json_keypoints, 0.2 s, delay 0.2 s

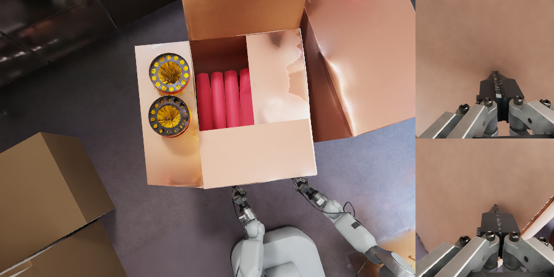R 515 -172 415, 80 47 -38, 59 -75 31, 0. L 557 160 427, 92 14 -38, 30 -87 40, 0. Camera 723 268 1794, 8 -2 -100, -24 -97 0
{"right": {"points": [419.3, -228.2, 460.3, 509.3, -164.7, 411.6, 521.0, -179.7, 417.9]}, "left": {"points": [447.2, 143.5, 472.3, 560.0, 151.5, 430.9, 554.0, 168.8, 422.9]}}

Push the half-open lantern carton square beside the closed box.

{"right": {"points": [437.2, -245.8, 470.6, 529.5, -183.2, 425.1, 540.8, -198.4, 431.6]}, "left": {"points": [459.2, 123.5, 485.3, 573.6, 130.6, 448.3, 568.1, 147.9, 439.9]}}
